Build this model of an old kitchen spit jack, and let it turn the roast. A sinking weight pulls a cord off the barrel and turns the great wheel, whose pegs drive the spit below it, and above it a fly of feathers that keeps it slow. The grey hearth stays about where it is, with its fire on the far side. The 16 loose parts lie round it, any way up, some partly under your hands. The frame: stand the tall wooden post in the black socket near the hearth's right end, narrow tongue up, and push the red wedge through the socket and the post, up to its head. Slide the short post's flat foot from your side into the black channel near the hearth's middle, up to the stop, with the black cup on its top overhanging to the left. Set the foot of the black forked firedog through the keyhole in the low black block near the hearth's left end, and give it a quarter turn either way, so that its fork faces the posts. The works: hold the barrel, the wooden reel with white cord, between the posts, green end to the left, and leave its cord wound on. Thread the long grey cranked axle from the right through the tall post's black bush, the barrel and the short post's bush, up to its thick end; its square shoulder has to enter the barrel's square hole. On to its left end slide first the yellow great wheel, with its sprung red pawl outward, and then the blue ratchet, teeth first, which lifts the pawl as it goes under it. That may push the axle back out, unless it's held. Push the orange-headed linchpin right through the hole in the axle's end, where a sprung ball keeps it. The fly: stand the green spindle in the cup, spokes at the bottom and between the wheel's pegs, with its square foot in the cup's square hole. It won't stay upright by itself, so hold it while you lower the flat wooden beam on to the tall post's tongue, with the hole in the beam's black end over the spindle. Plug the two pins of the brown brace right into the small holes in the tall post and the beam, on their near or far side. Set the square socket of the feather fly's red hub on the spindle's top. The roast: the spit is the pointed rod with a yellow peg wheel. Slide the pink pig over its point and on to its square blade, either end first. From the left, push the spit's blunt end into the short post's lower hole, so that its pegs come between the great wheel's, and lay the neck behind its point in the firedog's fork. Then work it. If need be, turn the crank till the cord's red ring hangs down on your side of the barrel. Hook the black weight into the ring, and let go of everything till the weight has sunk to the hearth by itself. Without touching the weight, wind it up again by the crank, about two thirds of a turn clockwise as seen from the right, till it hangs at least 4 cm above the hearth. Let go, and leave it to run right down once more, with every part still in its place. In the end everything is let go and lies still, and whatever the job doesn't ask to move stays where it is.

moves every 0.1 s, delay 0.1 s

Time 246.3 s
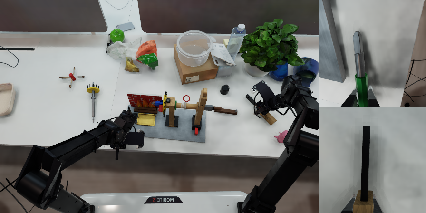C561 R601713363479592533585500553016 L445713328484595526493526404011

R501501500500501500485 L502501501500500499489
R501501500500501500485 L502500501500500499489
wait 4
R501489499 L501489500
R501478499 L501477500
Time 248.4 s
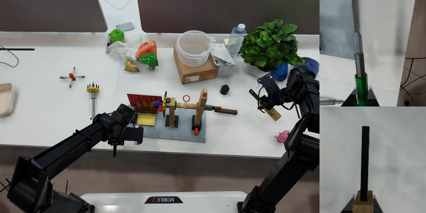C561 R601702363479592533585500552016 L445702328485595526493525404011

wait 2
R494495487502497497490 L504493502502498496490
R488489475504494494490 L508486503504496491490
R486485470505492492490 L512481504504495487490
R491490484504494494490 L509489503502496491490
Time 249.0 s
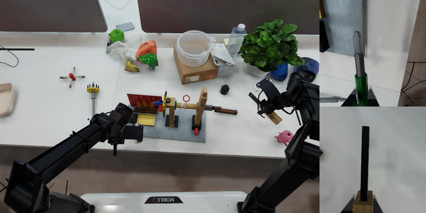C561 R598699356482592535583496555016 L447699329489595529497529404011

R489491484504493493490 L510489503502496490490
R484489479506491491490 L512486502503495488490
R483486479506491491490 L513483504504495486490
R483485481508490490490 L514482506504495485490
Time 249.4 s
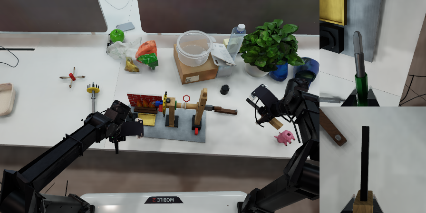C561 R593694348487591539577484562016 L450693330499594533506533406011

R481485479508489488490 L516481506504495483490
R483487484506491490490 L515484505503496485490
R482486486508490490490 L517482506503496484490
R478485482510489488490 L519479507504495481490
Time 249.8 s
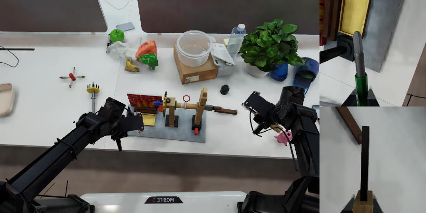C561 R587688341492589546567471568016 L454688331512592537516536408011

R473479480512487487490 L522475509505495477490
R473478483512488487490 L523474510505495477490
R474479484512489487490 L523477508504496478490
R474481486512490488490 L522478507503497478490
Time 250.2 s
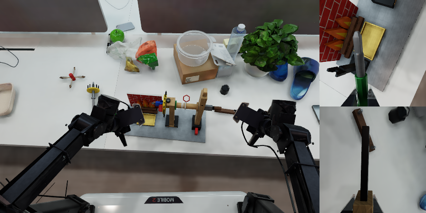C561 R575679332497581559548449571016 L461679334532584545532535412011

R483487492509493492490 L516485506502499484490
R482486493510493492490 L517483506502500483490
R477482491513492490490 L520480507503500480490
R472477490516491490490 L523476508503500478490
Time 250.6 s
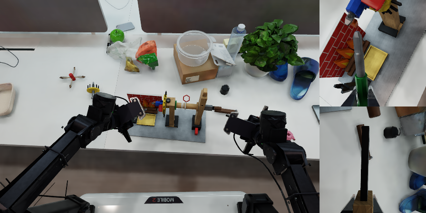C561 R566673327498572569532435569016 L467673336547574548541530414011

R473477492516492491490 L523476508503501478490
R481484496511496494490 L517482506502502483490
R480483497511497495490 L517482506502503484490
R476480496514496495490 L519481506502503482490
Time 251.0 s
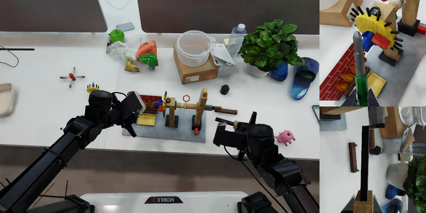C561 R556665322495560580517421559016 L474666338562560550548522415011

R479481497513496496490 L518484505502503484490
R479480499514497497490 L518484506502504484490
R474478499515497497490 L519481506502505483490
R477480500514498498490 L517483505502505485490
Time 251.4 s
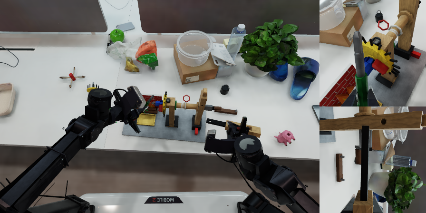C561 R546659320491546588507412547016 L480661341573547550549515414011

R478479502514499499490 L517483505502506485490
R474477503515498499490 L518483506502507484490
R473477502515497500490 L517484505502507485490
R473477505515498501490 L517483504502508486490
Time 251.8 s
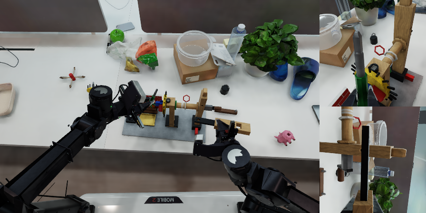C561 R536652319486531594502405532016 L486656343583532546546508412011

R471476507515498502490 L518483504502509486490
R470475508515498503490 L518483504503509486490
R471477513514498504490 L518482504504509486490
R472477518514498505490 L519482504504510487490
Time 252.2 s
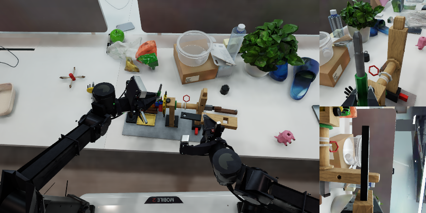C561 R526646320481517597501402518016 L491653345589521540540502408011

R471478519513497506490 L519483503503511488490
R480483513509498505490 L512487501503508492490
R487488515506499504490 L508494500503506494490
R491490519505500504490 L507499500503505495490
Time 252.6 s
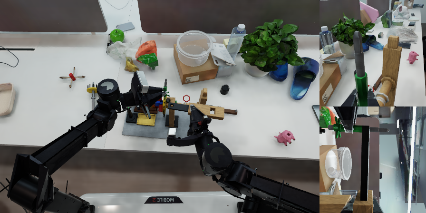C561 R516640327478503597505400504016 L497648347595507531531499405011

R491492520505499504490 L507502500502505495490
R492493516504499504490 L506501499502504496490
R493493510504499503490 L504500499502503497490
R497495509503499503490 L502503499502502498490
